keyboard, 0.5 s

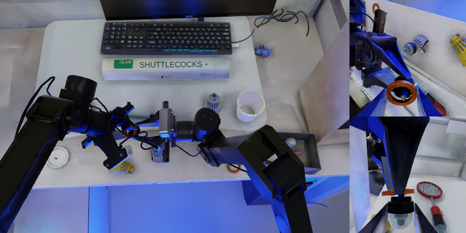R -103 767 324, -100 -7 -4, -3 -9 100, 32. L -123 739 314, 56 81 17, -75 58 -32, 39. Camera 909, 0 90 43, 100 1 0

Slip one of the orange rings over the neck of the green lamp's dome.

R> x32 L> d2 f4 w1 i1 q1 j1 x39
